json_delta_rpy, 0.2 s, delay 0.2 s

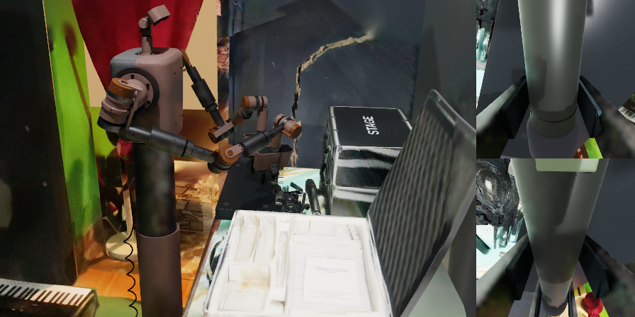R 439 79 93, -15 31 -94, -90 -44 0, 39. L 396 168 96, -6 -2 -100, -89 -45 6, 42. Camera 511 -1839 883, -9 93 -34, 100 10 0

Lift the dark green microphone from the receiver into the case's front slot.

{"right": {"position": {"x": 3.7, "y": -6.9, "z": 10.8}, "grip": 0.24}, "left": {"position": {"x": 5.1, "y": -5.7, "z": 10.5}, "rotation": {"roll": 0.2, "pitch": 0.0, "yaw": 0.0}, "grip": 0.32}}
